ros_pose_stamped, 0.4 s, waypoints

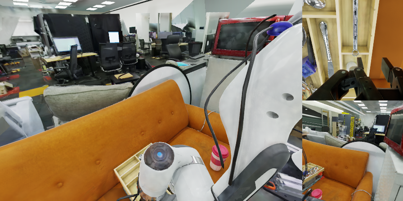R 481 444 318, 16 0 -99, 18 98 3, 35. Camera 324 594 907, 55 -68 -50, -79 -61 -3
pose: {position: {x: 0.4810, y: 0.4436, z: 0.3178}, orientation: {x: 0.093, y: 0.992, z: 0.009, w: 0.080}}
gripper: {position: 0.0350}

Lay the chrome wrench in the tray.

pose: {position: {x: 0.4581, y: 0.4263, z: 0.3524}, orientation: {x: 0.093, y: 0.993, z: -0.007, w: 0.074}}
gripper: {position: 0.0599}
